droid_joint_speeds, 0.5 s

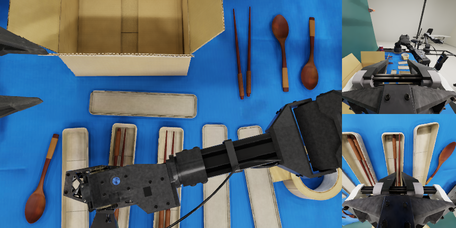R joints 14 58 -53 -2 80 -73, -140 115 33, 1 10 -100, 5 99 10, 11. L joints -1 -53 68 -2 -14 -1, -3 180 298, -1 -100 -1, -100 1 3, 61. Camera -135 12 681, 21 -2 -98, 1 -100 2

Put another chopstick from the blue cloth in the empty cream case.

[0.00, -0.10, 0.02, 0.00, 0.04, 0.00, 0.83, 0.00, 0.00, 0.00, 0.00, 0.00, 0.00, 0.00]
